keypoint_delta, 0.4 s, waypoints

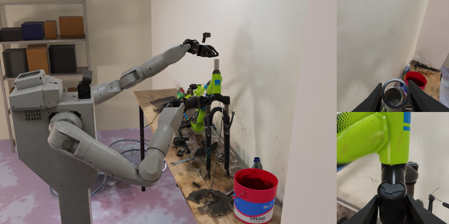R 221 651 1969, 86 2 51, 51 -22 -83, 35. L 263 406 2066, 67 10 -74, -72 -15 -67, 34. Base. Camera 1067, 0 34 94, 100 0 0

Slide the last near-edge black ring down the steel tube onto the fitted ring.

R500500500504498494496502506 L500511501525501524477491478 B500500500
